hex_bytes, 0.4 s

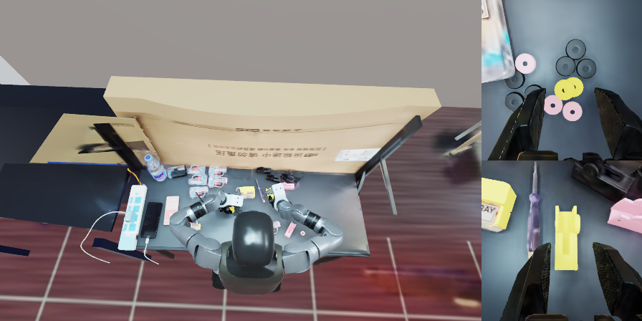R 167 1096 379, -18 75 63, 96 0 28, 35. L -25 1119 327, 37 93 -5, -12 -1 -99, 42. Camera 1152, 1 89 46, 100 -1 0

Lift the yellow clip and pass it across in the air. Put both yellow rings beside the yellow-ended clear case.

7B87C689D7F57E981E97B7DE81281776A7FB9A480F
